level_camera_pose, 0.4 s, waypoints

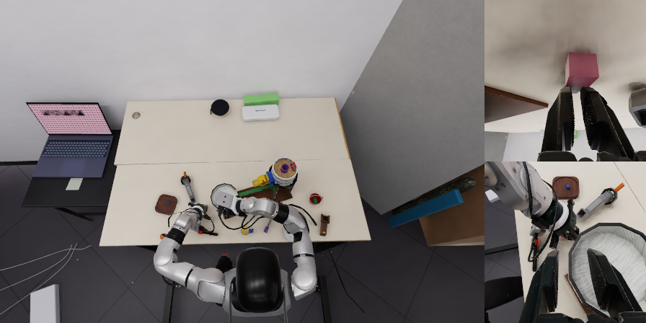R -101 938 259, -76 63 17, 22 -1 98, 29. L -186 1103 302, 18 86 48, -93 -1 37, 9. Camera 1116, -1 90 44, 100 1 0
R475735315424563517522499598029 L453776325518586548407499537009

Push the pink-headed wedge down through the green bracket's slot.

R477734314423562517517495598045 L453772325518586547407499537000
